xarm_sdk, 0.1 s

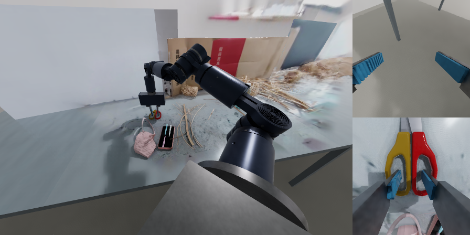R 627 -494 16, 0 0 -100, -82 -58 0, 36. L 583 422 -271, 75 1 -67, 1 -100 0, 92. Base. Head -55 38. Camera 113 -63 486, 48 -63 -61, -81 -59 -2
right.set_servo_cartesian([626.7, -493.8, 15.9, 179.9, 0.1, -54.6])
right.set_gripper_position(333)
left.set_servo_cartesian([582.7, 422.1, -271.1, -179.8, -48.3, 0.2])
left.set_gripper_position(847)
base.move(0.0, 0.0, 0.0)
head.move(-54.9, 38.0)

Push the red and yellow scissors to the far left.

right.set_servo_cartesian([626.9, -490.4, 27.4, 180.1, 0.4, -54.4])
right.set_gripper_position(322)
left.set_servo_cartesian([582.5, 422.3, -271.2, -179.8, -48.3, 0.1])
head.move(-54.9, 37.9)
